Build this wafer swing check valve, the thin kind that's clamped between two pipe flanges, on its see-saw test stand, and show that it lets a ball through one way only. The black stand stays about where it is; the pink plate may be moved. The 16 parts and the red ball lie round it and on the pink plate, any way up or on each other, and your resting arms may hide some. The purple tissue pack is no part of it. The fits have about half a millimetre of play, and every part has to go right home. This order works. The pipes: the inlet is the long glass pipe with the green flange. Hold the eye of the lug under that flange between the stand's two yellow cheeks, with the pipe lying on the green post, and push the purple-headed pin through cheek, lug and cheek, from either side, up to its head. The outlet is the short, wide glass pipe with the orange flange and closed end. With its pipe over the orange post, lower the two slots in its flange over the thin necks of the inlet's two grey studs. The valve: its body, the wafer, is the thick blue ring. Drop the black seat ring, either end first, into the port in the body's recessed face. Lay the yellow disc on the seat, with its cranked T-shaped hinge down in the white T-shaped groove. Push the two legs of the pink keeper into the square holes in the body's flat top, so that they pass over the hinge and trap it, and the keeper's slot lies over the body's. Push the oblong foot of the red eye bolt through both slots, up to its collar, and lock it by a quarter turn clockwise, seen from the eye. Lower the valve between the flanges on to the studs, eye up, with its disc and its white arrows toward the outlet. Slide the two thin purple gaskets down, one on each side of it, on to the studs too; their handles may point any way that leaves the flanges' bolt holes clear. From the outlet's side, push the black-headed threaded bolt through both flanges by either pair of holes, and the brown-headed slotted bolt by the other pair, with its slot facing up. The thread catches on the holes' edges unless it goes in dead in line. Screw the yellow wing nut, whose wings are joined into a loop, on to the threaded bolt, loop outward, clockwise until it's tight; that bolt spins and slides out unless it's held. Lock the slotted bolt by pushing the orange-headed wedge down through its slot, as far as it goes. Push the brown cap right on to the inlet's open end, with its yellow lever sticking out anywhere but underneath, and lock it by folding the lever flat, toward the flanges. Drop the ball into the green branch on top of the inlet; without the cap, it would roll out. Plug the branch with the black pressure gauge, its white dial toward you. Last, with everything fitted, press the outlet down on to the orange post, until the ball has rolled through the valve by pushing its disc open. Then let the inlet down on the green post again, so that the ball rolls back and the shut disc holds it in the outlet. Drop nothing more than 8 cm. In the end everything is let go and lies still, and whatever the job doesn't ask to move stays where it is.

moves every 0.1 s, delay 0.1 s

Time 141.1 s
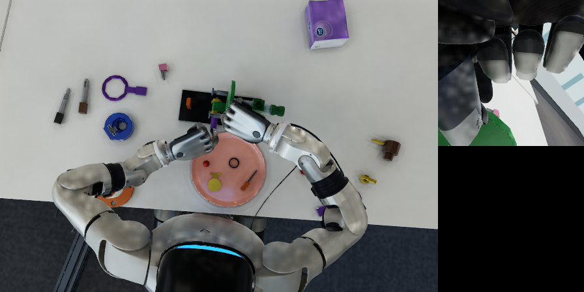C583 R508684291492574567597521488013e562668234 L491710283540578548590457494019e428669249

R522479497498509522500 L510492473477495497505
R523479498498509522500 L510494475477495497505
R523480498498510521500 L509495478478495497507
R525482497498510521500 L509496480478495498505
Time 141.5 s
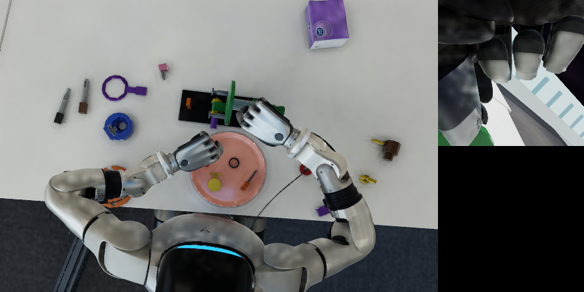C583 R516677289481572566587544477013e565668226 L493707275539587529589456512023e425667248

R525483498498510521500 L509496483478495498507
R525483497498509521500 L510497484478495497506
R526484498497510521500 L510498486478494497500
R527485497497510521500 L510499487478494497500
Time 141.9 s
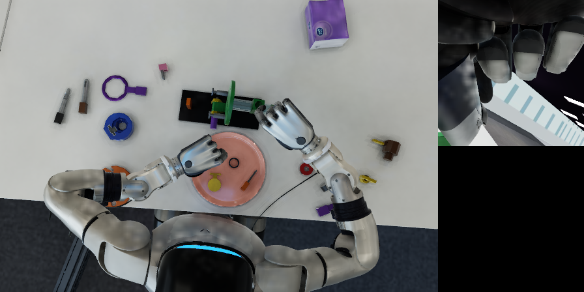C583 R523671288470568567570563466013e566668219 L495707269538592508587461529028e426667248

R526486498497510521500 L510500489478494497506
R526486497497510521500 L511501491478494497506
R526487497497510521500 L511502493478495497507e506510500
R526487497497510521500 L511503494478495497505e507511500
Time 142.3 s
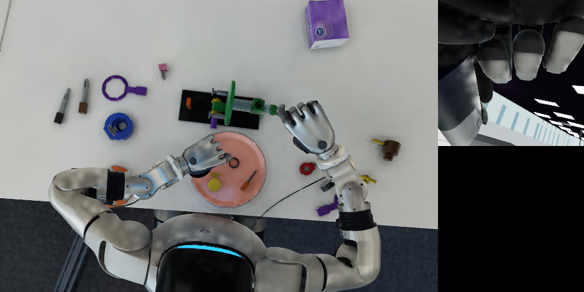C583 R532666287461562568547577457013e566668214 L498708266539591486584471546033e427668249

R526488497497510521500 L510505497479494498500
R526489497497510521500 L510506499479494498500
R526490497497510521500 L510509501479494498500
R525490497497510521500 L510510504479494498500
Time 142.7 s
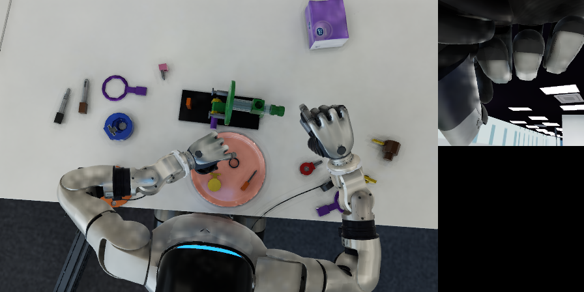C583 R540662287455553571521584451013e566669209 L501711265542584466580483558034e430672250

R525492496496510521500 L511512508478494498500
R525492496496510521500 L512515511478493498500
R524492496496509521500 L509510509486495498500
R524493496496509521500 L505503505494498498500
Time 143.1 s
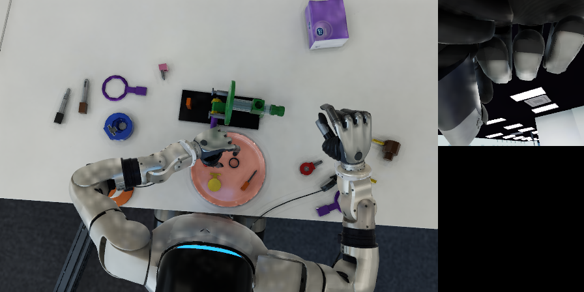C583 R549658286451544576493584447013e565670205 L504716267546573449575499566035e434674251

R524494495496509521500 L502498502
R524495495496509520500 L503497501
R524495496496509520500e494508493 L503497501
R524496496496510520500e494508494 L503497501
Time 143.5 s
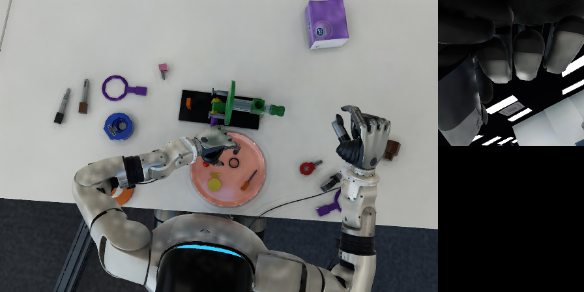C583 R558655285450534580467577446013e563672203 L504717268547571447574501567035e435675252

R516499497497507513500 L502497501
R514500497497506511500 L502498500
R513501497497505511500 L502498500
R514501497497505512500
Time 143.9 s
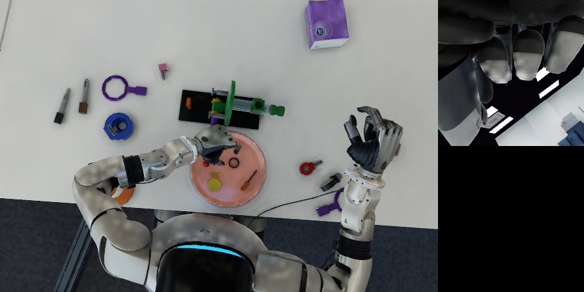C583 R564654284452526584448569449013e561674202 L504717268547571448574500567035e435675252

R509502498497503508500
R508503498497503506500
R507504498497503506500
R509504498497504507500
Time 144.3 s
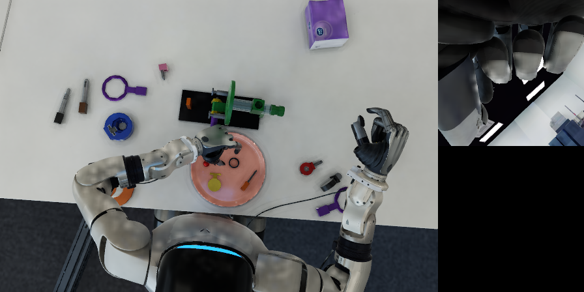C583 R568653283453522585439562450013e561675201 L505716268547571448574500567035e435675252

R509504498497504507500
R509504497497504507500
R506504498498503505500
R503504498498501503500
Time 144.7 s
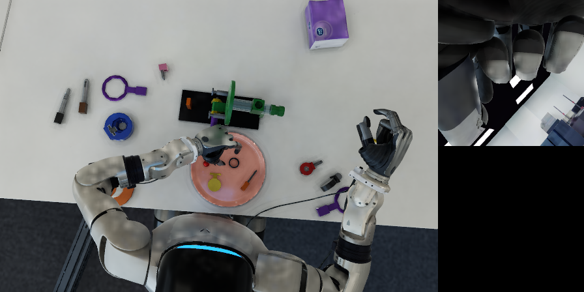C583 R571653283454519587431555452013e561675201 L505716268547571448574500567035e435675252

R501504499
R501503499
R500504499
R500504499
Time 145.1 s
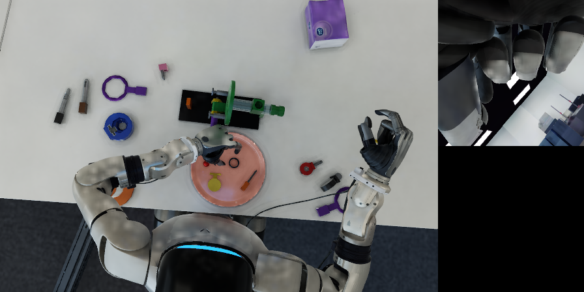C583 R571653283454518587430553452013e560675201 L505716268547571448574500567035e435675252

R500503499
hold
hold
hold
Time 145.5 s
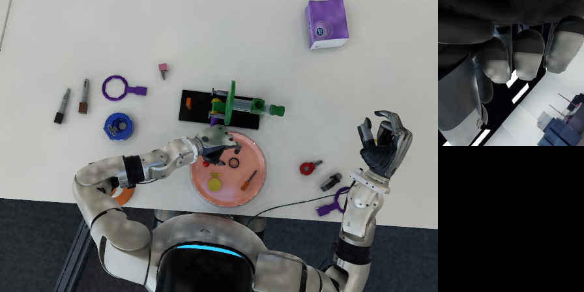C583 R571654282454519587430553452013e560675201 L505716268547571448574500567035e435675252

hold
L499489497506504499500
L498479494512509498500
L498473496517512498500
L499474498517513498500
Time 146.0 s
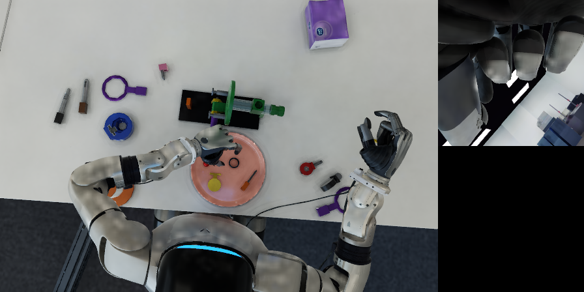C583 R571654282454519587430553452013e560675200 L504711267545575452579491561035e433672253

L500477499517514499500
L499479501517514500500
L499480504517514501496
L498481506517513502500
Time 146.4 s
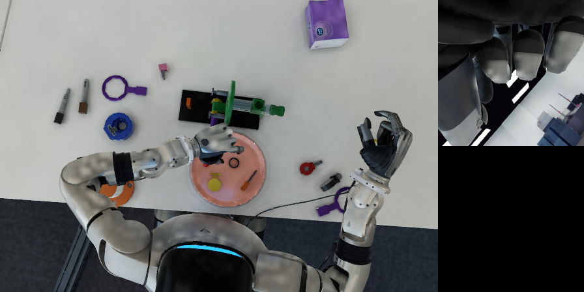C583 R571654282454519587430553452013e560675200 L504703268540583460586480546035e432667254

L498482508517513504500
L498483510518512504500
L498484512518512505494
L497485515517511506494
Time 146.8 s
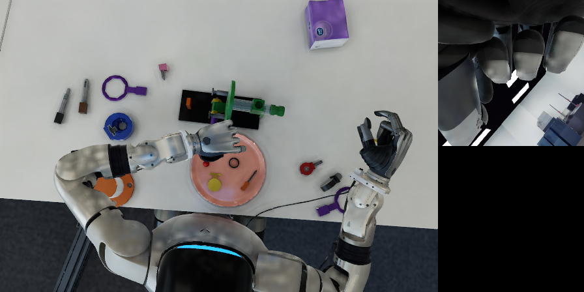C583 R571654282454519587430553452013e560675200 L505696271532591473593475527033e432662257

L498486518517510508494
L497488520517509509500
L498489522517509510495
L498490523517508510500
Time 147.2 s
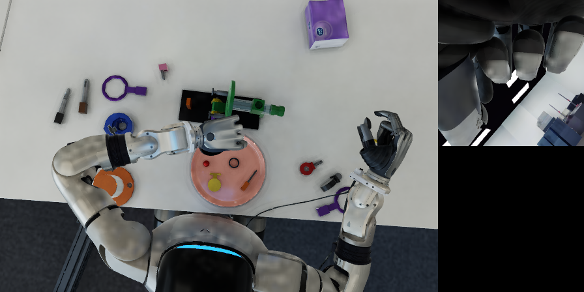C583 R571654282454519587430553452013e560675200 L505690276522597489597479508025e433656260

L499491526517508511500
L498493528516507512500
L498495530516506513500
L497497529514504512500
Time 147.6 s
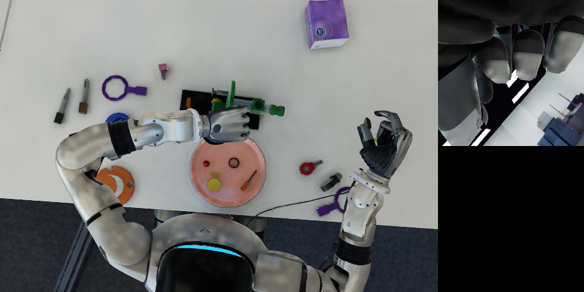C583 R571654282454519587430553452013e560675200 L506686284511599507599490493022e437651264

L497499524510502509500
L497500521508500507500
L497501519506500506500
L498500518506500505500
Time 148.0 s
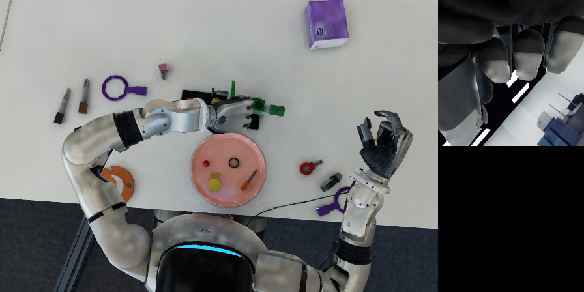C583 R571654282454519587430553452013e560675200 L506685291500598520599502488022e442648266

L498500516505499504500
L498500514504499504500
L498499514504499503500
L498499514504499503500e505502502
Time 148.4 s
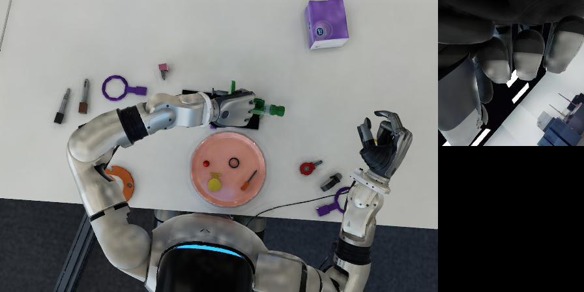C583 R571654282454519587430553452013e560675200 L506686295497597524599507487022e444647267

L498499514504499503500
L499498511503499502500
L497497509502498501500
L498497506
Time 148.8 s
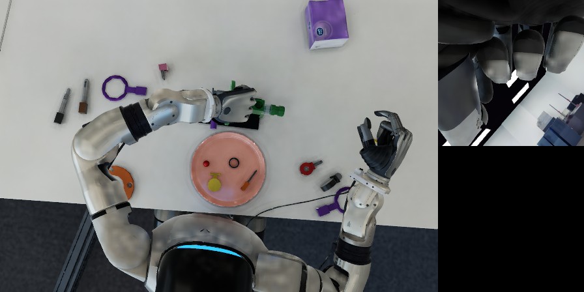C583 R571654282454519587430553452013e560675200 L506686297494596527599510486022e446648268

L499496505
L499496505
L499496505
L499497504
L499498503
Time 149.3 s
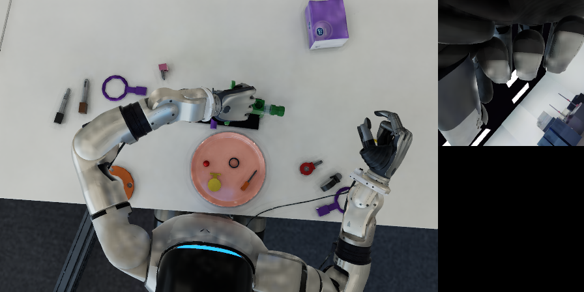C583 R571654282454519587430553452013e560675200 L506686298494596527599510487022e446648268

L499499502
hold
hold
hold
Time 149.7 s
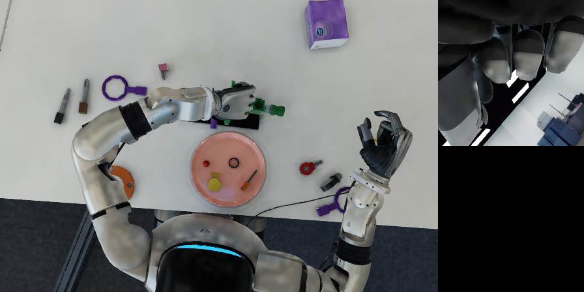C583 R571654282454519587430553452013e560675200 L506685298494596528599510488022e446648268

L499505501
L499509502
L499511502
L500511501
L500511501
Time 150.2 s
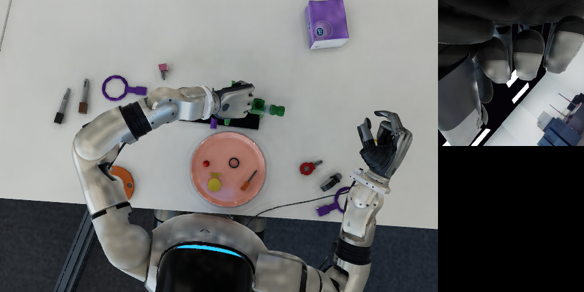C583 R571654282454519587430553452013e560675200 L505687300494596529599510488022e446648268

L500511501
L500512501
L500511500
L501508499
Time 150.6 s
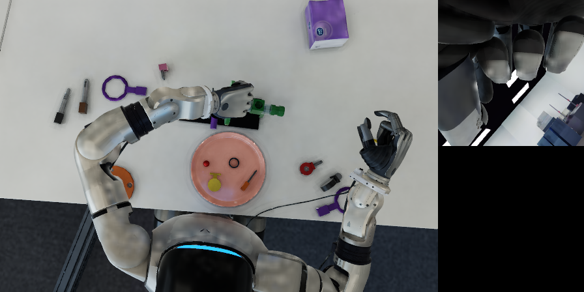C583 R571654282454519587430553452013e560675200 L505690301494596529599510488022e446649268

L500505498
L501504497499501501480
L500504497499501501480
L500504498499501501495
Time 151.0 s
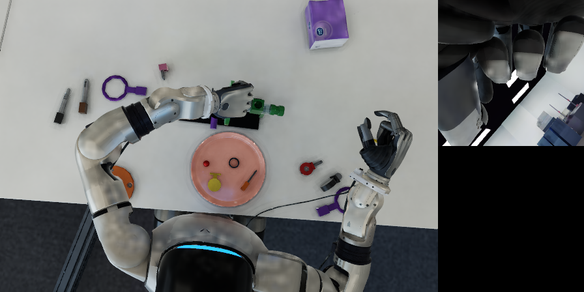C583 R571654282454519587430553452013e560675200 L505690301494596529599510488008e446650268

L500504498499501500495
L500504498499501501495
L500503498
L500503498
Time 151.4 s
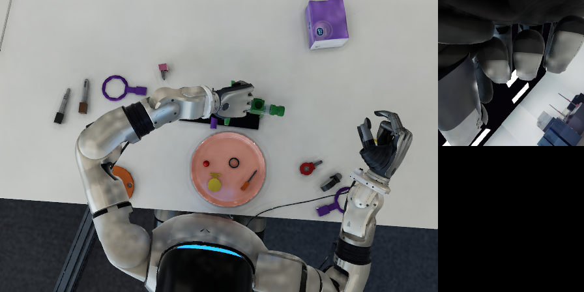C583 R571654282454519587430553452013e560675200 L505690301494595529599510488008e446650268

L500503498
L499503498
L499503498
L499503498
L499503499
L499503499
L499503499
L499503498
L499503498
L500503498
L499503499
L499501500
L500499501499500500495
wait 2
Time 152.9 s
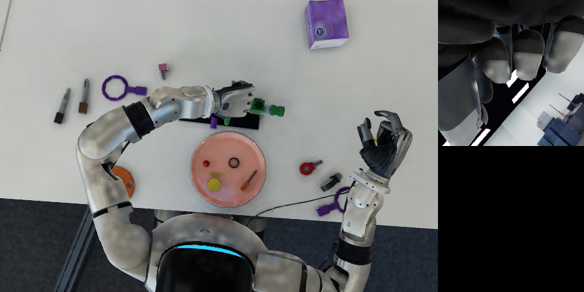C583 R571654282454519587430553452013e560675200 L505690301494596529599510487008e447650268

hold
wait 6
R489503491495500496500
R478506481491500492500
R475502480491500491500
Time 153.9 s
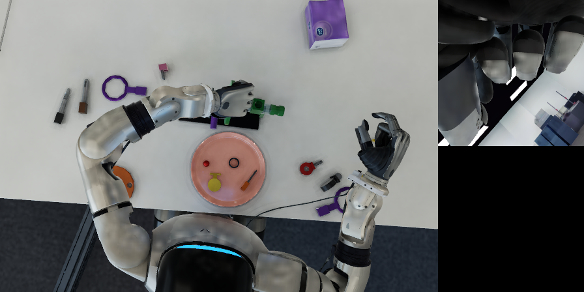C583 R569656281455524586431551449014e560674198 L505690301494596528599510488008e447650268

R472504486495496491500
R470511491496492491500
R469518492496489491500
R467521494499487491509
